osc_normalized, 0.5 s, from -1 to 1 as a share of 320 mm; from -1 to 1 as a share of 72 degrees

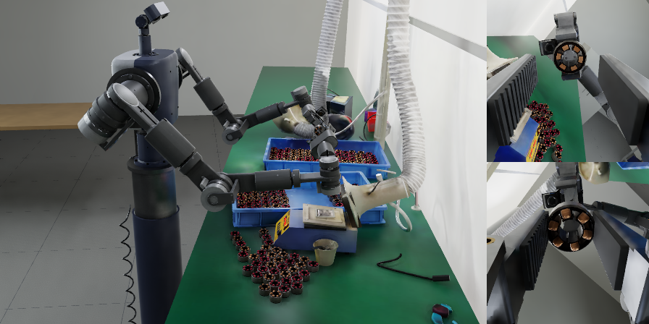R 602 -17 347, -5 100 -2, -75 -5 -66, 32. L 600 56 345, 10 -99 6, -74 -3 67, 45. Camera 522 -1776 869, -10 93 -34, 99 10 0

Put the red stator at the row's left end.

[0.000, 0.000, 0.000, 0.000, 0.000, 0.000, 0.31, 0.006, -0.068, 0.005, 0.000, 0.000, 0.000, -0.26]
